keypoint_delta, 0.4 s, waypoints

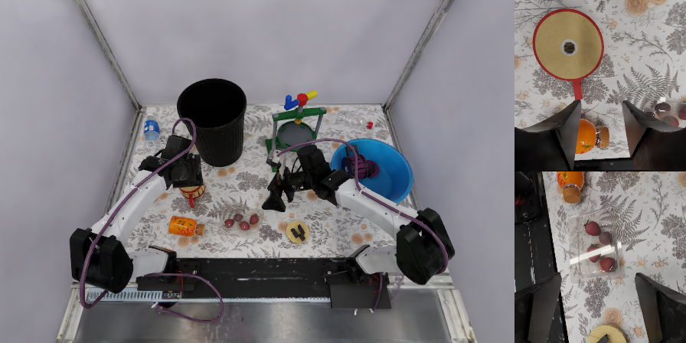R 27 789 381, -89 46 6, 22 31 92, 81. L -221 815 448, 6 86 50, 99 -10 5, 45. Camera 961, -1 86 51, 100 1 0

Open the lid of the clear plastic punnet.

R463529477510531501503486524 L487550496478527463470514451
